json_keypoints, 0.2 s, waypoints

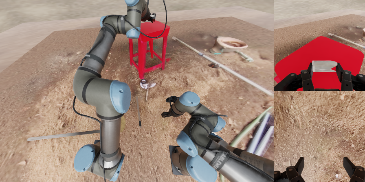R 277 -224 154, 2 0 -100, 17 -98 0, 88. L 875 -30 604, 82 -32 -47, -36 -93 0, 55. Camera 87 5 794, 55 6 -83, 6 -100 -3
{"right": {"points": [274.3, -224.0, 273.8, 267.6, -171.2, 153.5, 286.3, -277.1, 154.1]}, "left": {"points": [776.5, 7.9, 660.0, 861.7, -65.4, 603.7, 888.7, 4.4, 603.4]}}

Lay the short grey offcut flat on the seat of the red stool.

{"right": {"points": [274.3, -223.9, 273.7, 267.7, -171.0, 153.5, 286.3, -276.9, 154.0]}, "left": {"points": [793.8, 5.3, 636.0, 886.3, -49.4, 580.0, 898.9, -16.9, 579.9]}}
